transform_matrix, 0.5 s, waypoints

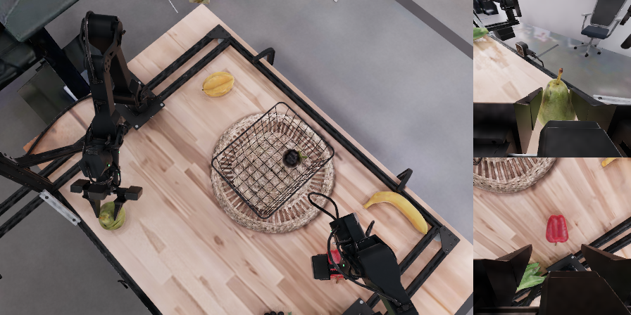R 67 -297 134, 0 0 -100, 76 -64 0, 79. L -282 236 84, -66 -51 -55, -62 78 1, 43. Camera -141 -138 1179, 20 21 -96, 72 -70 -1
right matrix: 0.644 0.765 -0.004 0.067 0.765 -0.644 0.002 -0.297 -0.001 -0.004 -1.000 0.134; gripper: 0.079
left matrix: -0.424 -0.620 -0.660 -0.282 -0.346 0.785 -0.515 0.236 0.837 0.010 -0.547 0.084; gripper: 0.043

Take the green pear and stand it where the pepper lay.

right matrix: 0.643 0.766 -0.002 0.067 0.766 -0.643 -0.002 -0.297 -0.003 0.000 -1.000 0.130; gripper: 0.080
left matrix: -0.425 -0.621 -0.659 -0.281 -0.347 0.784 -0.515 0.237 0.836 0.010 -0.548 0.082; gripper: 0.080
